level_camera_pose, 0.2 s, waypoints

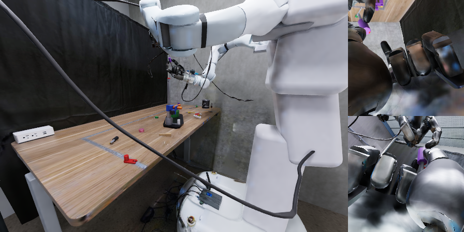R -24 -144 929, -42 -89 -18, 80 -46 39, 13, tips -19 -150 241, -19 -173 242, -5 -143 145, 21 -138 143, 37 -147 131. L -50 -188 902, 25 85 46, -47 -31 83, 31, tips -43 146 231, -43 187 229, -20 155 132, 0 156 130, 15 166 116. Camera 294, 0 26 97, 100 0 0
R494464482458411482580454539013t500500500i500500500m500500500r500500500l500500500 L488453476525585546453469583031t500500500i500500500m500500500r500500500l500500500

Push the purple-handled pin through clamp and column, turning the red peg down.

R492465482461411478582455536000 L488453476525585546453469583034
